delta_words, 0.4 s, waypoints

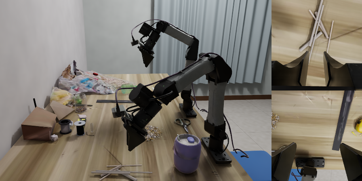R 60 275 1397, -51 86 -4, -7 0 100, 87. L -25 468 753, -66 74 -13, -21 -1 98, 30. Camera 597, 0 31 95, 100 0 0

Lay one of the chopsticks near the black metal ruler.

R right 17 up 61 near 2 tipaway 2 tipleft 13 L left 8 down 34 away 32 tipnear 1 cw 5 tipleft 1 close 6
